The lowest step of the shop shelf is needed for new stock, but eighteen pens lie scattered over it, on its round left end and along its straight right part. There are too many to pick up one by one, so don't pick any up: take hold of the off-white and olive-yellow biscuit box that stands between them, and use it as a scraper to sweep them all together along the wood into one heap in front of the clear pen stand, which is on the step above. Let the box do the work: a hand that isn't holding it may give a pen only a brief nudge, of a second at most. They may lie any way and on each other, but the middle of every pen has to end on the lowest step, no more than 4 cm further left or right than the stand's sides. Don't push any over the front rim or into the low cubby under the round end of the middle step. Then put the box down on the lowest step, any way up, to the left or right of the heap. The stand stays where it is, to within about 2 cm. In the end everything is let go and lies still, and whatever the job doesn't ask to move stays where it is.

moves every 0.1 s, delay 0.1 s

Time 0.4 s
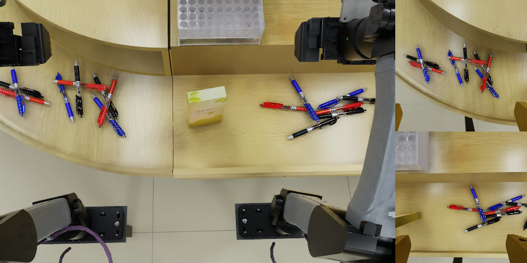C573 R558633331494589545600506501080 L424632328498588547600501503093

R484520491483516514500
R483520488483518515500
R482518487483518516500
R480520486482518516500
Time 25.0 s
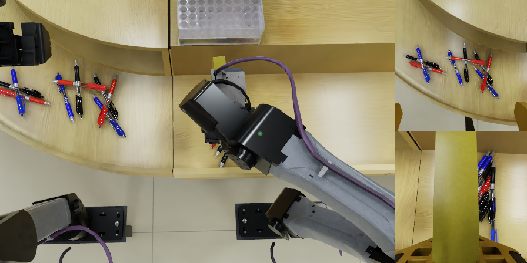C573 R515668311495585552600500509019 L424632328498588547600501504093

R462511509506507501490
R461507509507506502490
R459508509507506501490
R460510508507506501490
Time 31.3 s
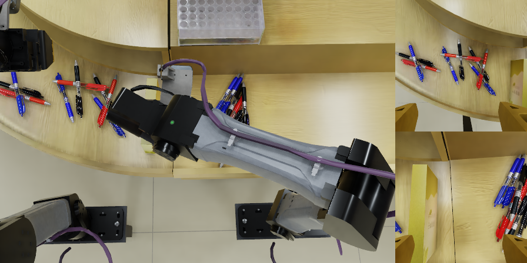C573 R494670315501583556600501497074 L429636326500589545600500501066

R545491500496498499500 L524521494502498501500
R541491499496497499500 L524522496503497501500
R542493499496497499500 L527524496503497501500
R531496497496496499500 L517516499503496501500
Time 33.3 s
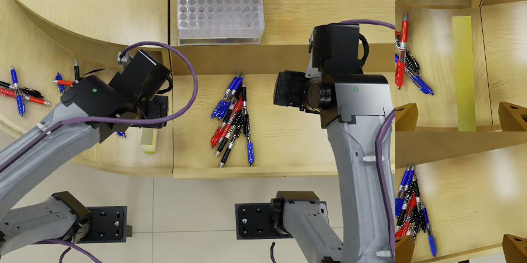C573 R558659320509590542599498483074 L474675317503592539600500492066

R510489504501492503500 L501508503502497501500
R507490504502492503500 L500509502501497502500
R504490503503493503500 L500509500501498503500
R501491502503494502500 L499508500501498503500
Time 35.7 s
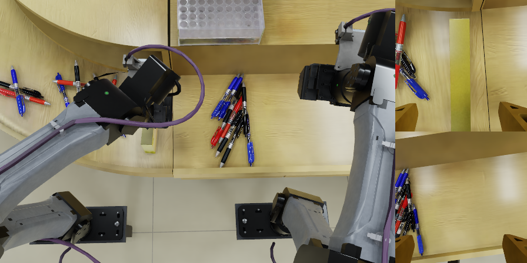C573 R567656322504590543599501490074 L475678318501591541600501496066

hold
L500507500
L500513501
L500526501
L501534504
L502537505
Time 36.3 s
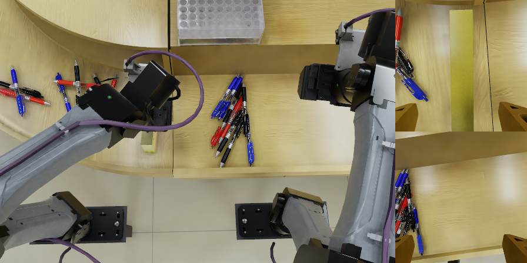C573 R567656322504590543599501490074 L474684318500591540600502496066

L503533508
L505523510503500497500
L506517511503500496500
L505509509503501497500
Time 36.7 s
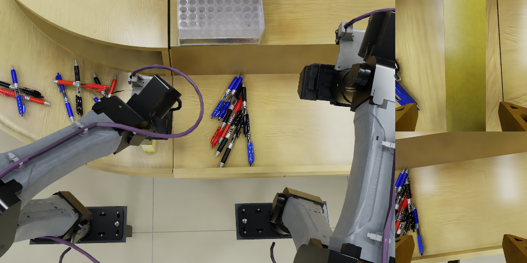C573 R567656322504590543599501490074 L474695317499592539600503496066

L504505507502501497500
L502502505
L501501504
L500501503
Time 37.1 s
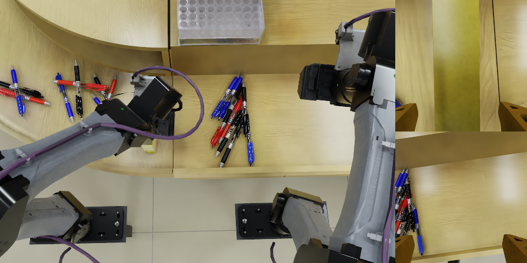C573 R567656322504590543599501490074 L475697319501591542600501496066

L499502502
L499502501499501500460
L499501501499501500460
L501501500499501500460
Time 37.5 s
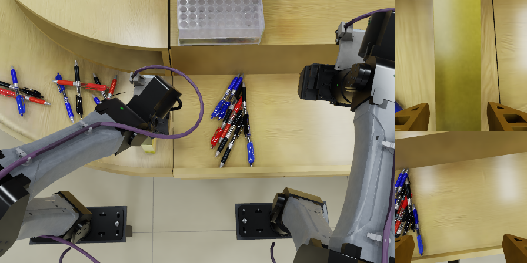C573 R567655322504590543599501490074 L475697319501591542600501496036

L501501500499500499474
L500501499499500500481
L500500499499500500482
L500501499499500500482
hold
L500494499
L500488499
L500471499
L501454500
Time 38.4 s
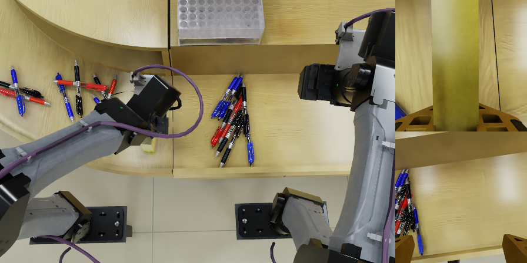C573 R567655322504590543599501490074 L475697319500592540600501495019

L501448501
L501448502503500498490
L498465499
L496479497
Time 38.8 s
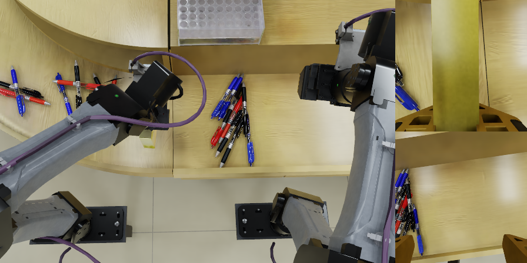C573 R567655322504590543599501490074 L476685320502592540600500495019

L496485498
L499484500
L500483502504499499490
L501483503504499499490
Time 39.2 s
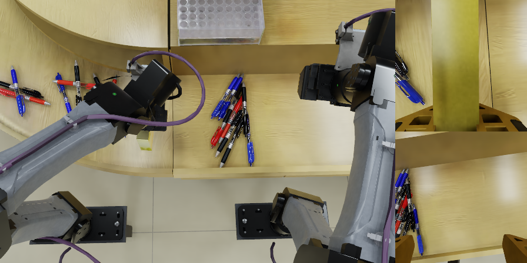C573 R567655322504590543599501490074 L475685318500593538600502495019

L502484504504499498490
L502488504504499499490
L500494502
L499498501
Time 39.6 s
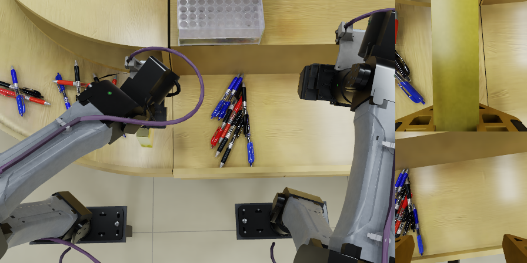C573 R567655322504590543599501490074 L475681319502592540600500495019

L498500501
L499500502
hold
hold
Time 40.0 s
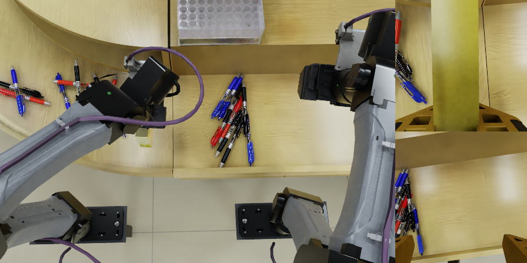C573 R567655322504590543599501490074 L475681319501591541600501496019

hold
hold
hold
L494500500500502499490
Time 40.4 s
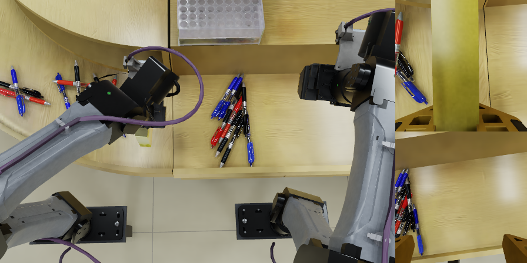C573 R567655322504590543599501490074 L475681319500591541600501497019

L486500500500503499490
L472500500500506499490
L461503499499508500490
L461509495497511501490
L464511495496514500490
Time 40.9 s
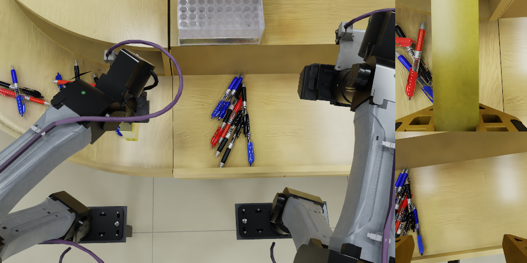C573 R567655322504590543599501490074 L463678322500590544600501498019

L466512495496516499490
L466511496496516499490
L468510498497517498490
L469510500497519498490
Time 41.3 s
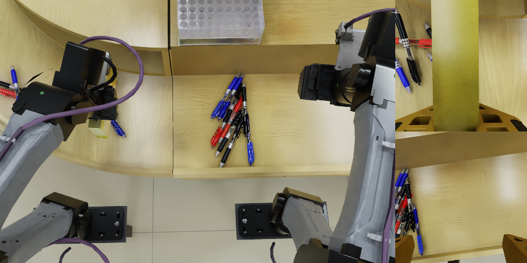C573 R567655322504590543599501490074 L448678324500590543600503493019

L474510499498518497490
L475510501498519497490
L476509504498520496490
L474509507498519496490
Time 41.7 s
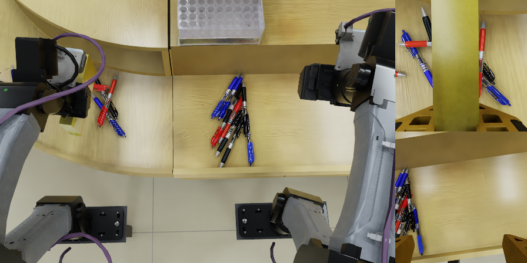C573 R567655322504590543599501490074 L436679324502591542599504486019

L473504512500519496490
L473499515502519495490
L473499515502518495490
L473501514502518495490
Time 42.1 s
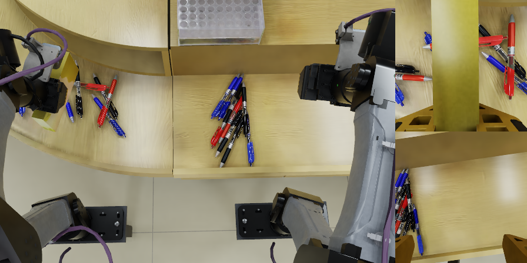C573 R567655322504590543599501490074 L420680329505592539597505477019

L474502514501518494490
L474503514501517494490
L474502516501517493490
L475503516501517493490
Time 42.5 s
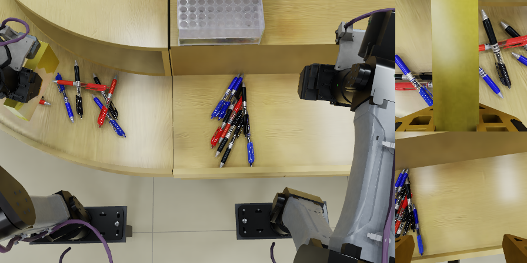C573 R567655322504590543599501490074 L407679334508592538595505468019

L475503516501516493490
L476504516501515492490
L476505516501515492490
L477505516501514491490
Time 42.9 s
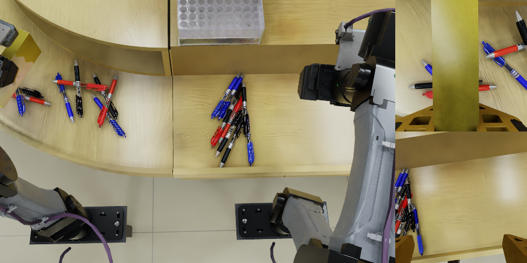C573 R567655322504590543599501490074 L396678341510592538591507460019

L478506517501514491490
L479506517500513490490
L480507517500513490490
L480508517500513490490
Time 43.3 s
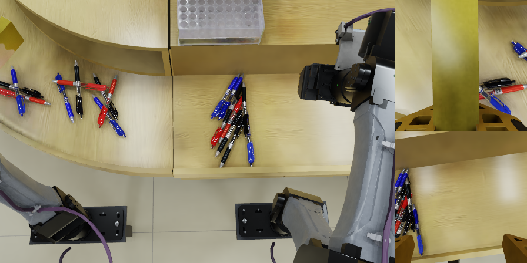C573 R567655322504590543599501490074 L381677350512592537587508451019

L481509516500512489490
L482510516499512488490
L486517514499511488490
L489524512498511487490
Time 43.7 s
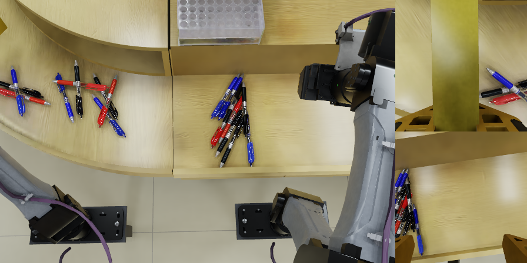C573 R567655322504590543599501490074 L370677358513592537583510445019

L501535503497509487490
L508540498498506487490
L515539492498505486490
L513535495500504488490
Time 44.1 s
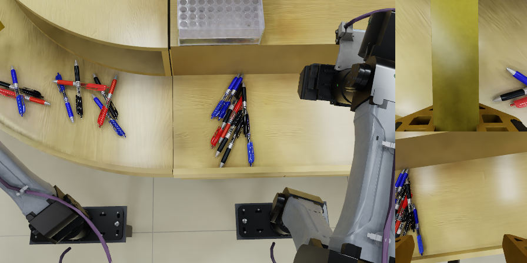C573 R567655322504590543599501490074 L366683361517593533579507440019

L509531498502503490490
L508532499502502490490
L509529499502502490490
L508527499502502490490
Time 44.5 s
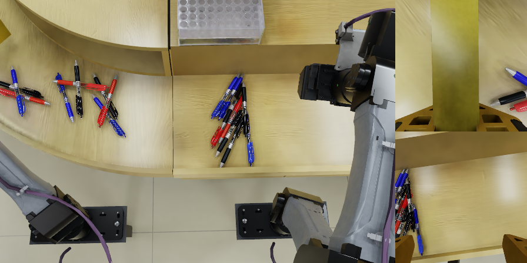C573 R567655322504590543599501490074 L367688361518593532579506439019

L509527498502502490490
L510527497502502490490
L511528497501502489490
L510525497502502490490
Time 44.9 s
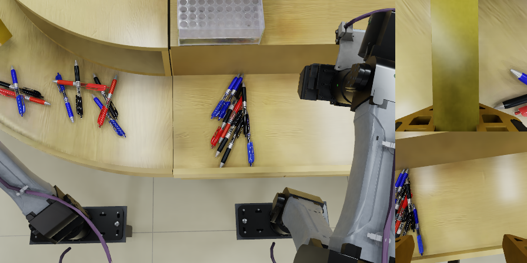C573 R567655322504590543599501490074 L367691361518593532579505439019

L509522498502502490490
L510522497501502490490
L511520496501502489490
L511520496501502489490
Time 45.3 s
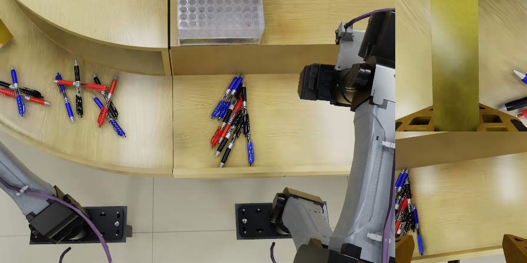C573 R567655322504590543599501490074 L366692362517593532579506439019

L511520496501502489490
L511520496501502489490
L510518496501502490490
L509512498501501493490
L507504501502501496490
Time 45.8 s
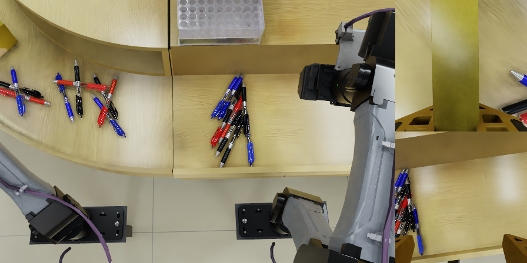C573 R567655322504590543599501490074 L368697360525592532579500438019

L504498502
L503497502
L501497501
L501497501
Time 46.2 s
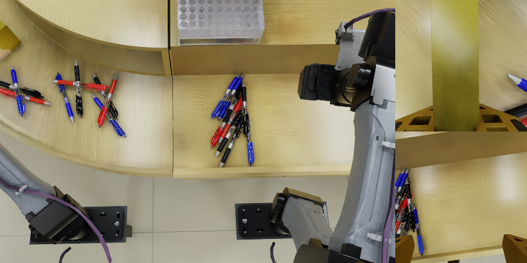C573 R567655322504590543599501490074 L369697360527591533578499438019

L501497501
L501497501
L500497500
L500497500
L500497500
L500497500
L499497500
L499497500
L504496497500498500490
L509496494
L519496486500494500490
L527496482499491500490
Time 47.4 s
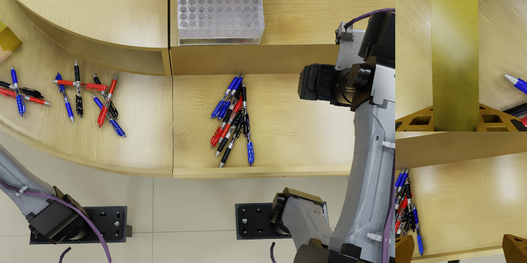C573 R567655322504590543599501490074 L371697358526590534579501438019

L533496480499489500490
L531497485500488501490
L528497489501488502490
L524497490501488503490
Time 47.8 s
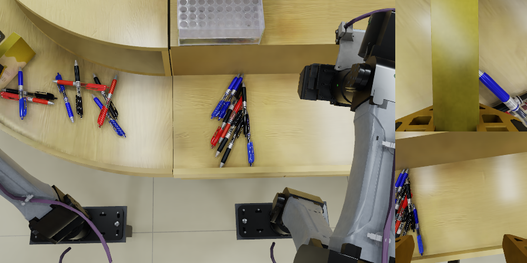C573 R567655322504590543599501490074 L383697349526590534584497445019

L524497490501488503490
L525497489500487503490
L527497489500487503490
L528497489500487503490
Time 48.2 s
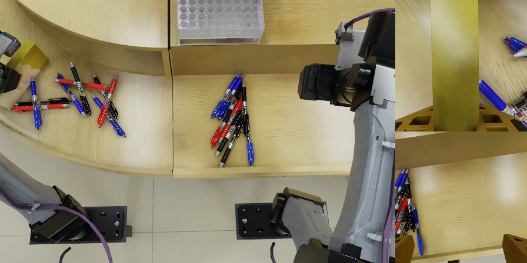C573 R567655322504590543599501490074 L394697343523590536588497453019

L527497490500488504490
L526497491501488504490
L525497493501488504490
L525497493501488504490
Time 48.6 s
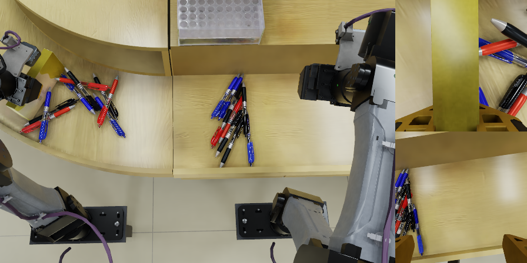C573 R567655322504590543599501490074 L405697338521591537591496459019

L525496494501488504490
L525496494501488504490
L526496495501488504490
L528497495501488504490
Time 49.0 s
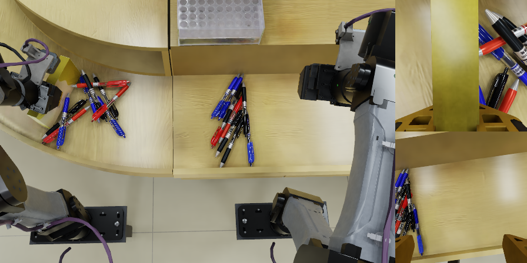C573 R567655322504590543599501490074 L418697333518591537593496465019

L528497496502488504490
L527497496502488504490
L528497497502488504490
L529497498502487504490
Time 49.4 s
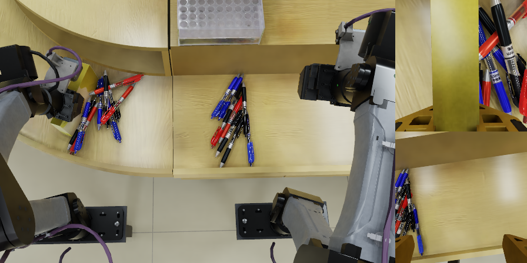C573 R567655322504590543599501490074 L432697328516591537595496469019

L531497498502487504490
L531497498502486504490
L531497499502485504490
L530497500503484504490
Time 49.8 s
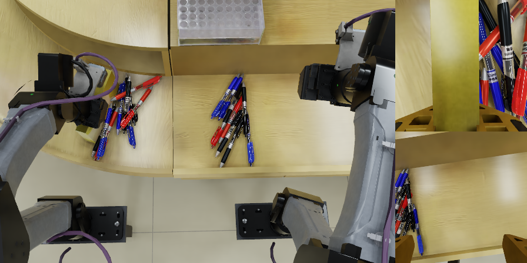C573 R567655322504590543599501490074 L447697324514592537596497473019

L530496500503483503490
L530496501504482503490
L530495501504482503490
L530494503504481503490
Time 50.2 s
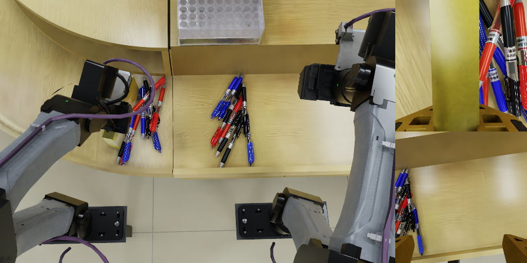C573 R567655322504590543599501490074 L461697320511592537598497478019

L528494506504481503490
L528493508504481503490
L531493509504482502490
L532493509504482502490
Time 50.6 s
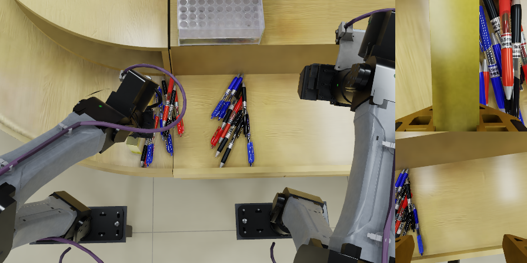C573 R567655322504590543599501490074 L472697318505593537599499488019

L531493510504483502490
L530493510505483502490
L527493510505485502490
L525493510505487502490
